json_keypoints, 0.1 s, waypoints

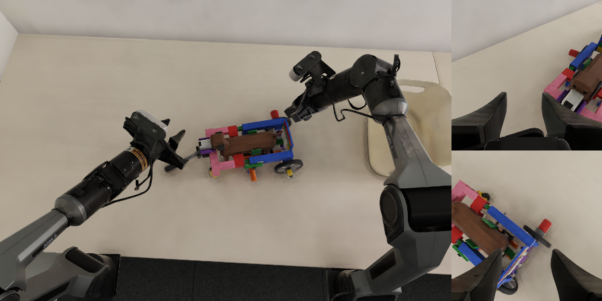R 398 -151 190, 18 44 -88, 76 -63 -16, 52. L 318 139 190, 76 -39 -52, -51 -85 -12, 38. Camera -3 0 878, 37 2 -93, 6 -100 0
{"right": {"points": [376.9, -203.9, 295.7, 370.8, -128.8, 195.6, 425.2, -174.0, 184.1]}, "left": {"points": [226.2, 185.2, 252.4, 302.7, 114.1, 186.6, 332.6, 163.6, 193.7]}}

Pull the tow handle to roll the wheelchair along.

{"right": {"points": [373.5, -271.9, 216.6, 373.8, -182.6, 129.0, 396.1, -242.0, 97.2]}, "left": {"points": [241.2, 215.3, 260.4, 325.3, 161.1, 187.7, 327.3, 218.5, 171.7]}}
